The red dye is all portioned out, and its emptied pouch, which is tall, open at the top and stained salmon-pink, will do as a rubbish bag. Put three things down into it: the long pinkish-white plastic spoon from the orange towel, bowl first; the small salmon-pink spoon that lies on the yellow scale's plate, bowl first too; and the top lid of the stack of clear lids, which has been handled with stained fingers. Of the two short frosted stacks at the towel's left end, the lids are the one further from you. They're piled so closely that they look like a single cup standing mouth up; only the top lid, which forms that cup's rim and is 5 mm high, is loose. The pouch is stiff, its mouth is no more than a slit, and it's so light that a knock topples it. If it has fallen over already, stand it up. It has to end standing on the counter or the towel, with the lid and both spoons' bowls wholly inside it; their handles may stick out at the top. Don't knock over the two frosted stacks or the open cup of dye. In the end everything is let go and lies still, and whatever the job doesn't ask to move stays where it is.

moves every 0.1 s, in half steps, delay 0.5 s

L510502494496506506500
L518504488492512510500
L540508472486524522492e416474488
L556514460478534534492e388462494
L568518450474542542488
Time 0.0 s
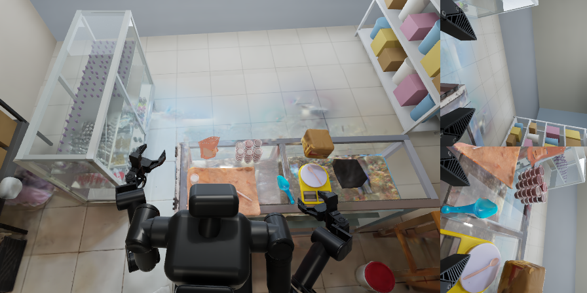C562 R611801348474559576595501532103e571777239 L423799414532527591594500467104e428792274

L572514450474544544491
L572512450474546544488
L572506454474546542492
L570506456474546542489
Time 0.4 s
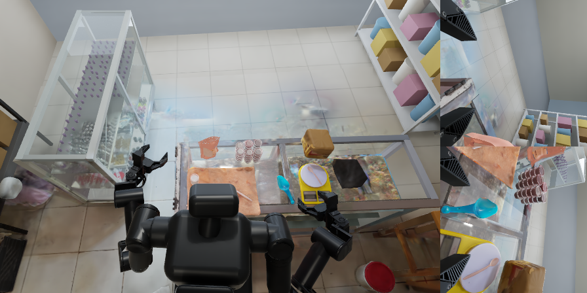C562 R611801348474559576595501532103e571777239 L429801410539537584590507456101e418789274

L568504458476546544492
L564502460478546544489
L564498464480546544492
L564496468480544544488
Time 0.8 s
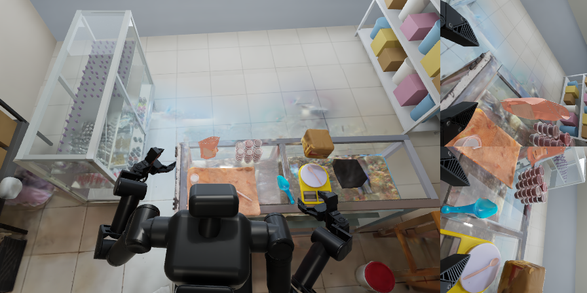C562 R611801348474559576595501532103e571777239 L443805399546566560568517428088e397779283

L566494470478546544491
L562496470478544542490e569408660
L554494478482542540494e581410642
L536490494492530528495
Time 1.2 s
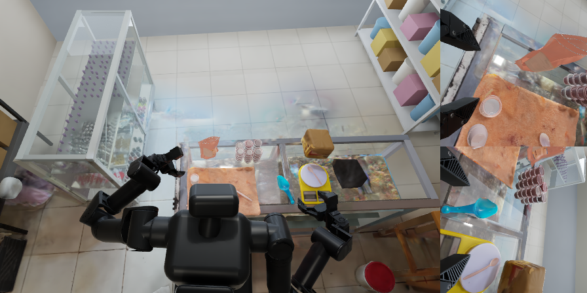C562 R611801348474559576595501532103e571777239 L458810387538588529536515408077e386764310

L522488504498516516500
L508494502500506508500
L504498502
hold
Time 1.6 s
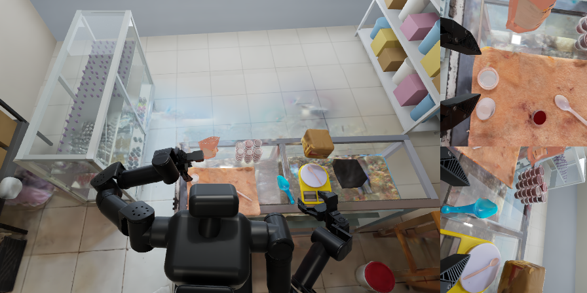C562 R611801348474559576595501532103e571777239 L468812378523597506510504401066e392752335

hold
hold
L500508502
L500516502
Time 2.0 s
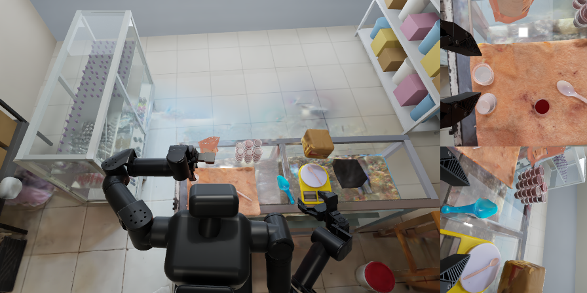C562 R611801348474559576595501532103e571777239 L474811377509600499494500400062e401743348

L500536502
L502552500498498500500
L500556496
L502552496
L502538498
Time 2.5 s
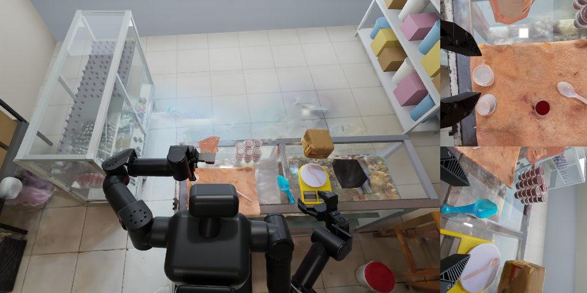C562 R611801348474559576595501532103e571777239 L474811377509600500495500400062e401744348

L500528496
L500516498
L500512500
L500506502
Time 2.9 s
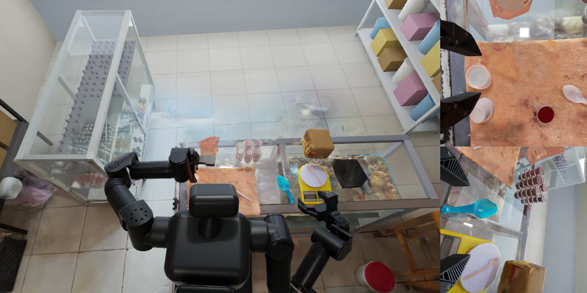C562 R611801348474559576595501532103e571777239 L474820378508600500495500400062e402748346

hold
hold
hold
L502502500500500500480
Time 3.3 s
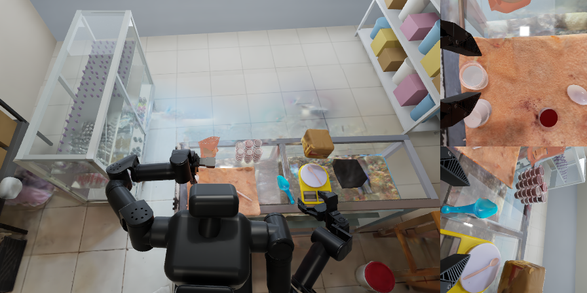C562 R611801348474559576595501532103e571777239 L474825378508600499495500400062e402751345

L500504500500500500480
L500504500500500500485
L500502500500500500494
L500500500500500500495
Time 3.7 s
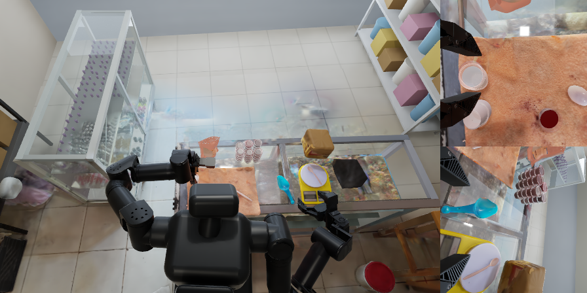C562 R611801348474559576595501532103e571777239 L474826378509600499496500400062e402752345

L500500500500500500495
L500490500500500500495
L500478500500500500505
L500456504502496494500
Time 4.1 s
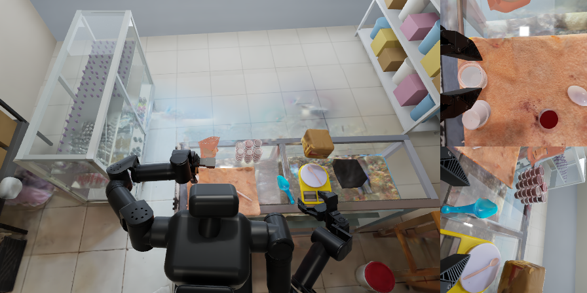C562 R611801348474559576595501532103e571777239 L474826378509600499495500400046e402752345

L498440510504492490500
L494432524508480474500
L494430532512470462500
L486434532512464458500
L488440524510464456500
L490440526510464454500
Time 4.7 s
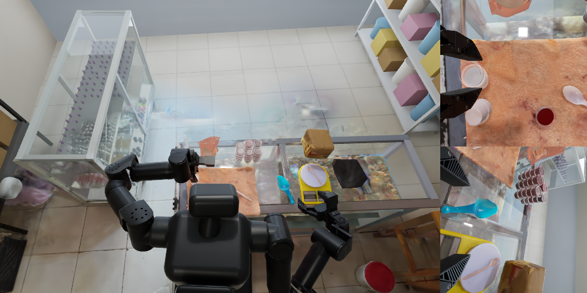C562 R611801348474559576595501532103e571777239 L474822378510599500496500400046e402750345

L492442526510466454500
L494442526510466454500
L494442526510466454500
L496448524510472460500
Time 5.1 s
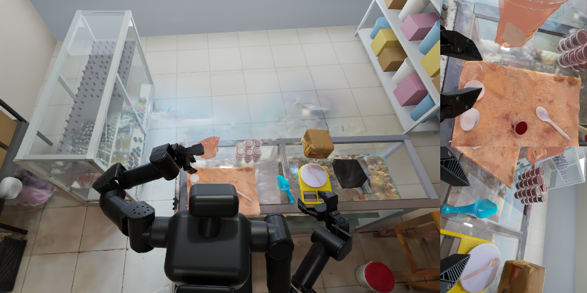C562 R611801348474559576595501532103e571777239 L473805387535592515519508402046e394758333

L496454522508474466500
L500468514506482476500
L502478506504490484500
L502490502502496492500
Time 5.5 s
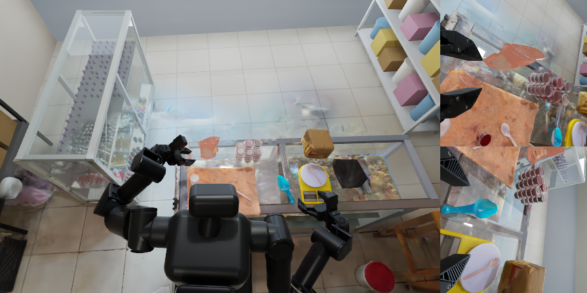C562 R611801348474559576595501532103e571777239 L471791394556575534545507411046e396772317

L500496500
hold
hold
hold
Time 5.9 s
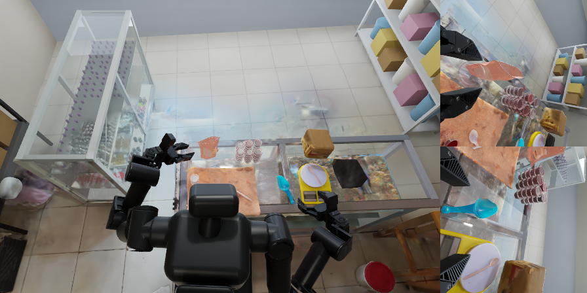C562 R611801348474559576595501532103e571777239 L470783398564561547559501419046e405782309

hold
hold
hold
hold
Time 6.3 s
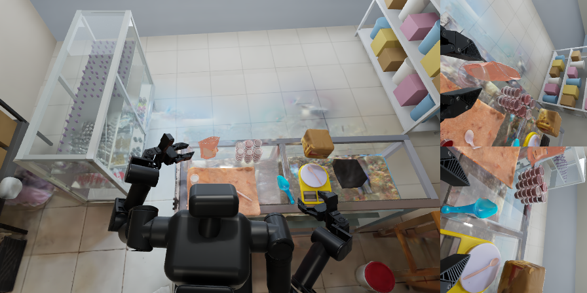C562 R611801348474559576595501532103e571777239 L470782398565558549560500420046e407784307

L508498504504494498500
L514496508508486496500
L530496510518472490500
L542496516524460486500
L558500508526458480500
L562500508528456480500
L560508506526454478500
L562512506524456478500e584488392
L560520508522456480500e538488436
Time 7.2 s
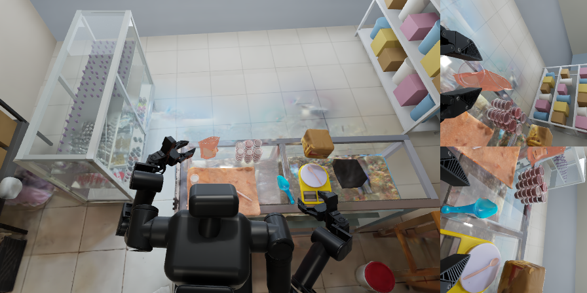C562 R611801348474559576595501532103e571777239 L472780403556550566573507432046e417789300

L558516512524456484500
L552516518522460488500
L548514526522466490500e506512564
L534510536520474496500e500514582
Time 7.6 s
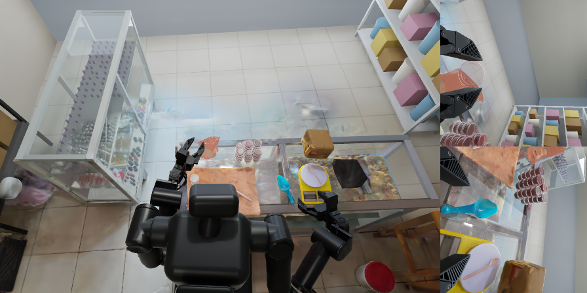C562 R611801348474559576595501532103e571777239 L481775408532523592593509465046e441794277

L526510542516480502500
L514512532512486502500
L512516520506494502500e486502550
L506522510e470502540
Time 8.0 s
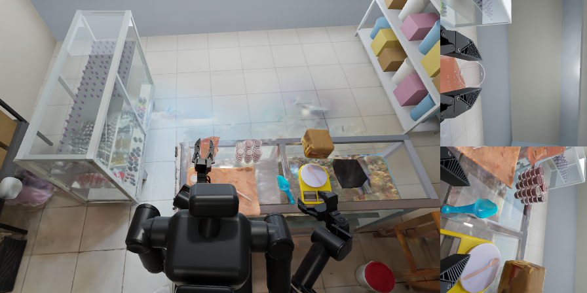C562 R611801348474559576595501532103e571777239 L488777411500502600600501500047e448793273

L506518506
L504514502
L502514500e470500528
L502508500e472500528
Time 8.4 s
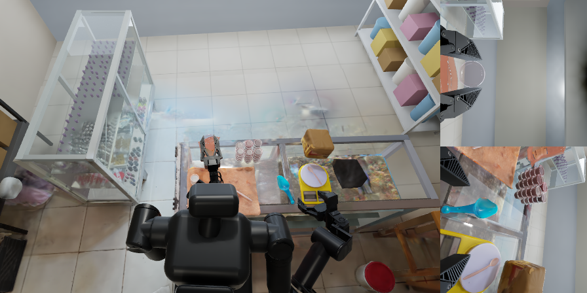C562 R611801348474559576595501532103e571777239 L492779417486493599599499514047e449795286

L504498504
hold
hold
hold
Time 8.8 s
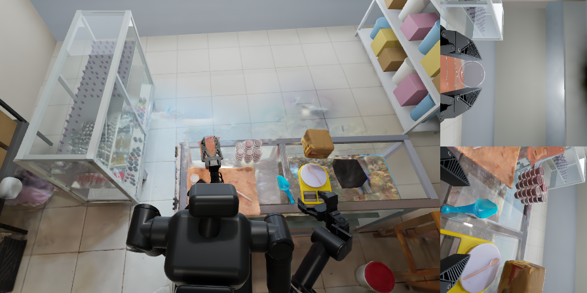C562 R611801348474559576595501532103e571777239 L492783418485492599599499515047e445795290

hold
hold
hold
L500500500500500500514
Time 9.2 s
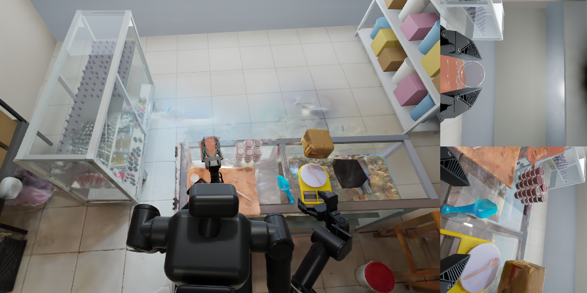C562 R611801348474559576595501532103e571777239 L493783418486492599599500514047e442795293

L500500500500500500512
L500500500500500500509e484498518
Le484498518
L502492488
L504492474
L508492448498504500500e460498494
L510488430496508500500e446496488
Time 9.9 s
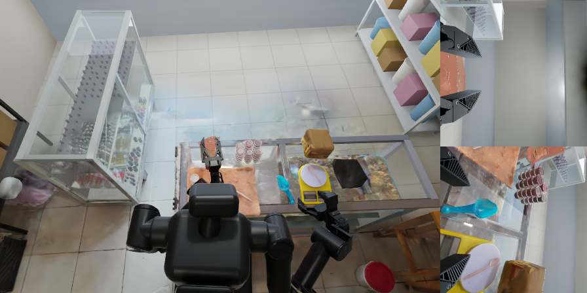C562 R611801348474559576595501532103e571777239 L493783418486492599599500514056e441795293

L514490430486526504500
L512498436476542504500
L504498438474550504496
L498500442472554506500
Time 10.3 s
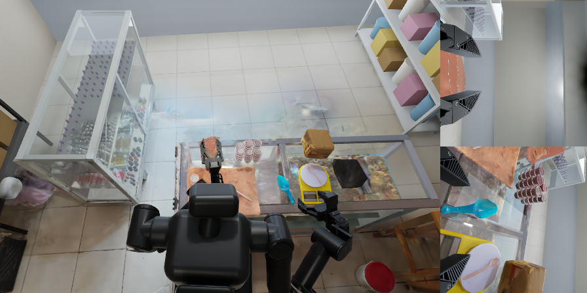C562 R611801348474559576595501532103e571777239 L493782415486492599599500514057e438795293

L496498448474548506495
L494494456480540506500
L496496470486528504500
L492498484492516504500
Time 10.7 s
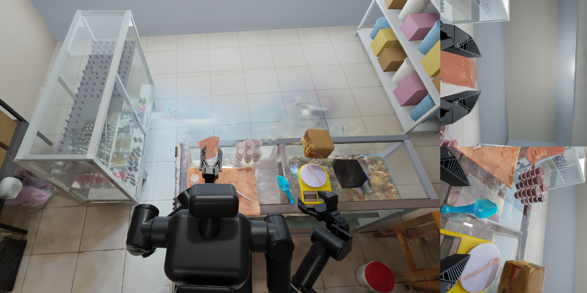C562 R611801348474559576595501532103e571777239 L497780402509504599600502490057e423792289

L498500492496506502500
L498500496
L500502496
L502502496
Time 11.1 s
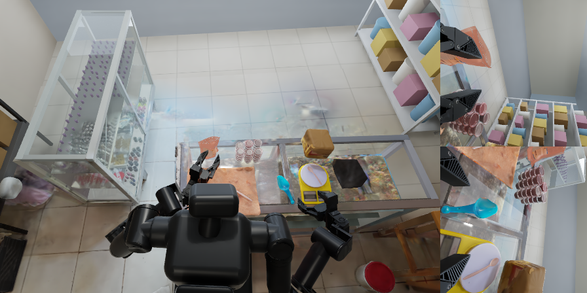C562 R611801348474559576595501532103e571777239 L498780392541521589591500458053e405785287

L502502496
L500502496
L502502496
hold
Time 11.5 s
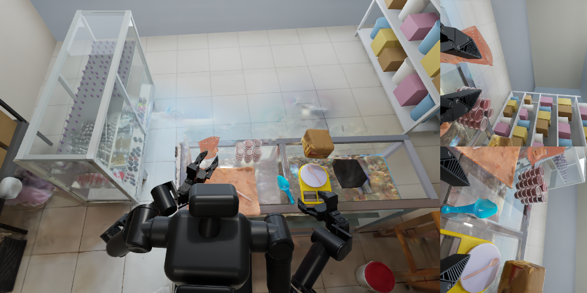C562 R611801348474559576595501532103e571777239 L497780391545523586589500454053e401783288

hold
hold
hold
L508506494498508506500
L516514486498516512500
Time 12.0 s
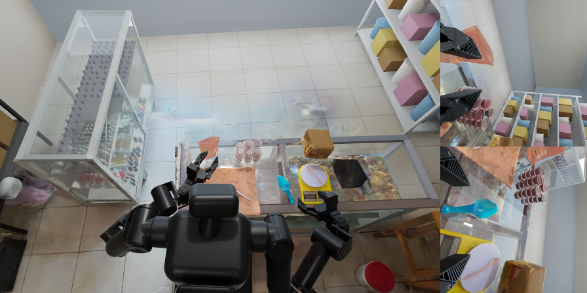C562 R611801348474559576595501532103e571777239 L497780391545524586589500454053e401783288

L532524476496532522495
L548538462492546530495
L552538462492550536493
L556538462494552538495
L558534466494554536493
L558538466494556536495
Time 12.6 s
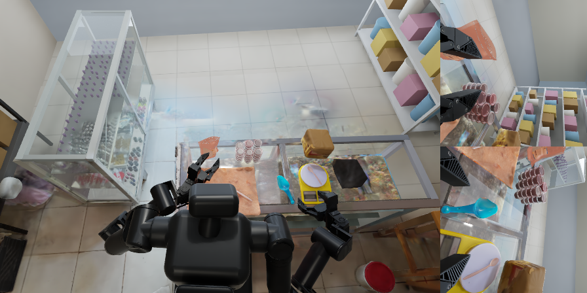C562 R611801348474559576595501532103e571777239 L501783388551529581584504445052e399781292

L560536468494554536494
L560536468494554538495
L564534468494556536493
L562536470496556536495
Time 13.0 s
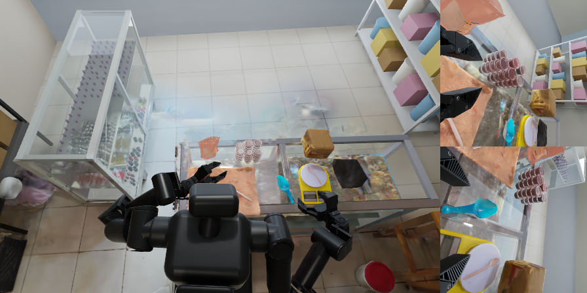C562 R611801348474559576595501532103e571777239 L512794377567551554554516417045e398777309

L558542468496556538494
L560542466494556538495
L554536472496548534494
L548530478498542530500
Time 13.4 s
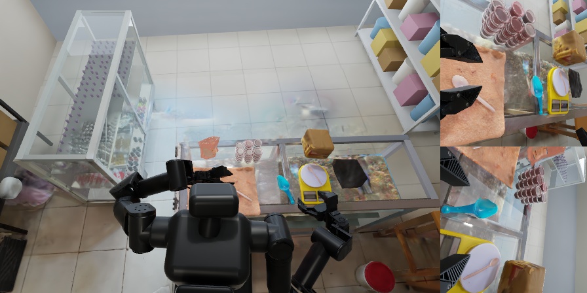C562 R611801348474559576595501532103e571777239 L522804367567570524517517403039e406771331

L536522486498530520500
L524514496500518512500
L510506500500508506500
L504500500
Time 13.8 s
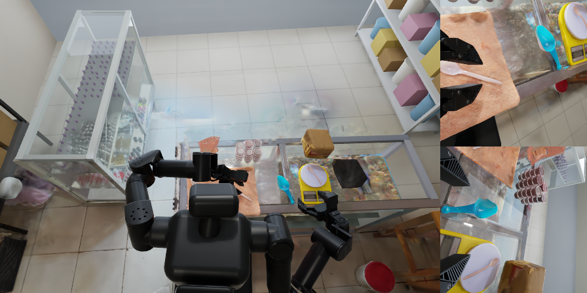C562 R611801348474559576595501532103e571777239 L534814357550586493473508404033e424754354

L502500502
hold
hold
L504510500
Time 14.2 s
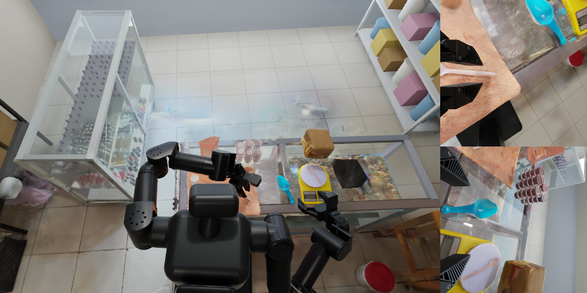C562 R611801348474559576595501532103e571777239 L541819353533592481451499413029e442744360

L506520498
L510540494
L516554492502498500500
L510550490
L506540488
L504530496
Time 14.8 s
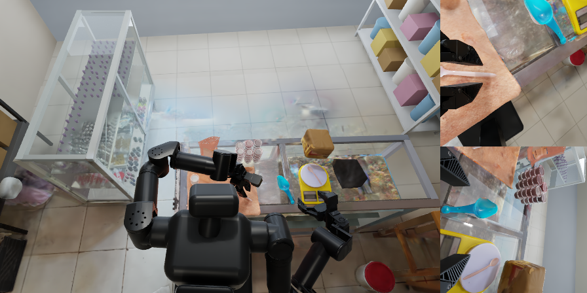C562 R611801348474559576595501532103e571777239 L542819354532593481450500413029e443743361

L502526496
L500518498
L500512498
L500506498e498514494
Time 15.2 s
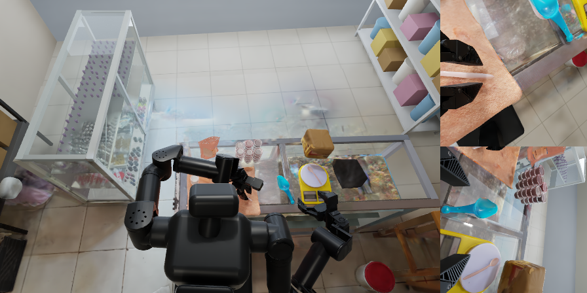C562 R611801348474559576595501532103e571777239 L544828353533593482451501413029e445748359

L500504498e498514494
L502502494
hold
hold
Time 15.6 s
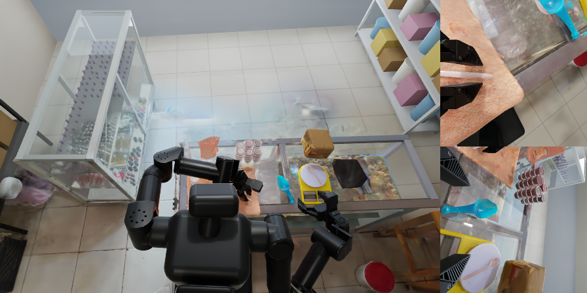C562 R611801348474559576595501532103e571777239 L544833353532593482451500413029e446750358

hold
L500500500500500500471
L500500500500500500471
L500500500500500500481
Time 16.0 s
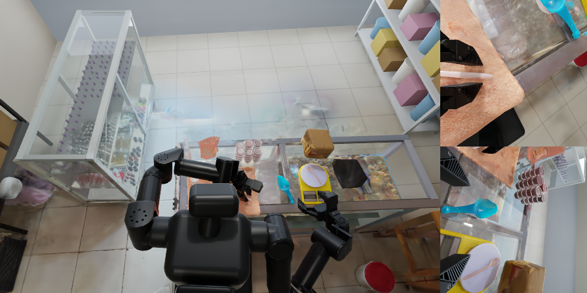C562 R611801348474559576595501532103e571777239 L544833352532593482451501413029e446751357

L500500500500500500491
L500500500500500500491
L500500500500500500491
L500490500
L500480500
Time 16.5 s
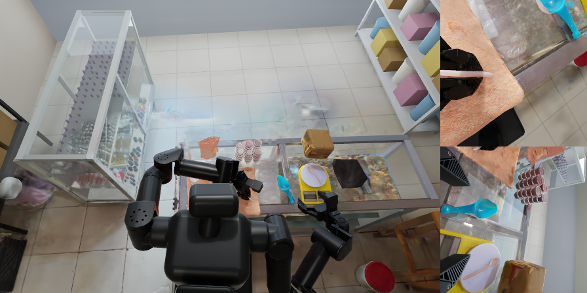C562 R611801348474559576595501532103e571777239 L544833352533593482451500413010e446752357

L498458502500498498491
L496442506500496496491
L480430524502480482491
L464424536504466472491
L444428544500452464491
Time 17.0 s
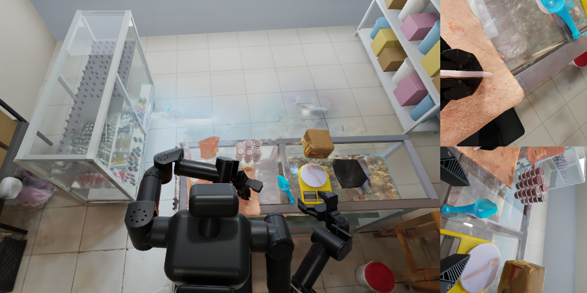C562 R611801348474559576595501532103e571777239 L544832352532593482451500413010e445751357

L438428544500446456491e368588413
L430432546498442456491e376592387
L430436540496442456491
L432436540498442456491
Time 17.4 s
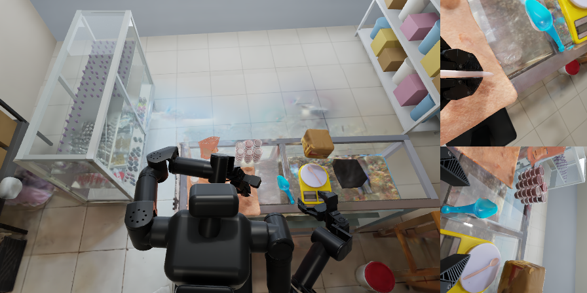C562 R611801348474559576595501532103e571777239 L544822354539591485456504410010e441750358

L432436540498444456491
L434438540500444456491
L434440542504444458491
L438442542508446462491
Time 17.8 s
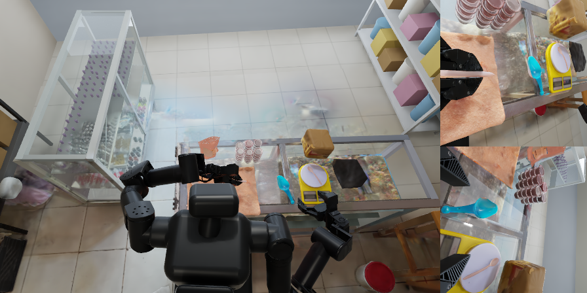C562 R611801348474559576595501532103e571777239 L531803366568573511500514401010e414766340

L444444546514446466491
L452444550522446472491
L460446550526448474491
L468444550530448476491
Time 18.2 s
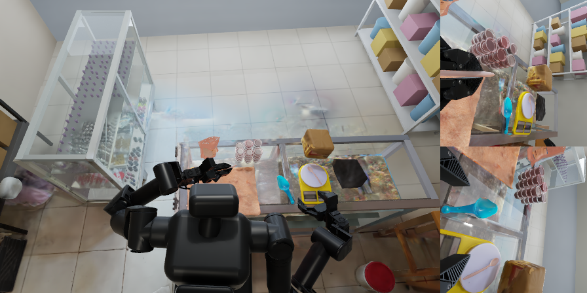C562 R611801348474559576595501532103e571777239 L518787378577547543544510411010e401778314

L468448554530448480491
L472446556530450480491
L472442562532450480491
L482454560530454482491
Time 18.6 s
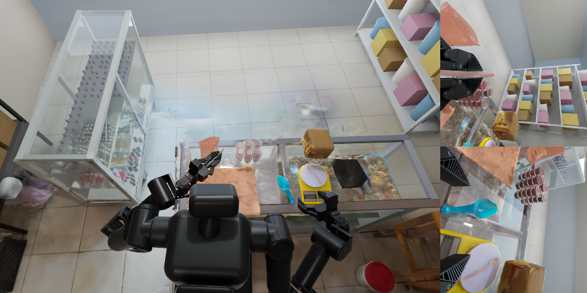C562 R611801348474559576595501532103e571777239 L505772391560520578578508438010e403784295

L490466558526458486491
L502486554518468494491
L510496550514474498491
L508500534510482500491e528494556
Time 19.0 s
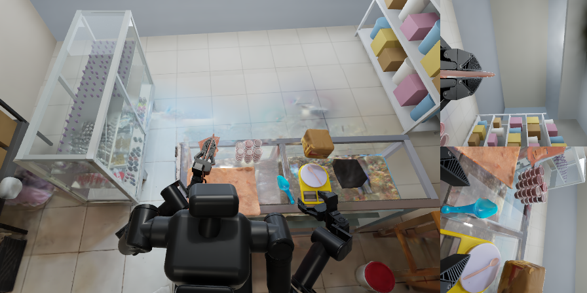C562 R611801348474559576595501532103e571777239 L497761402529495595595507471010e413789290

L510498522506490500491e504490552
L506492512506498500491
L506494504
hold
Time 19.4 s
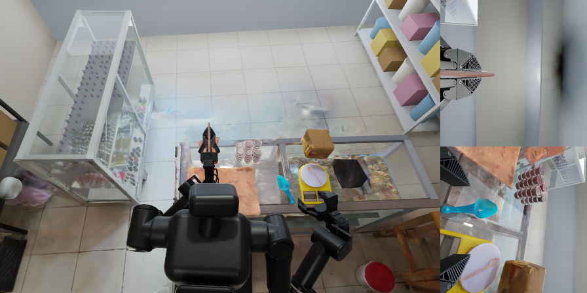C562 R611801348474559576595501532103e571777239 L493754413498476597600501502010e431794297

hold
hold
hold
hold
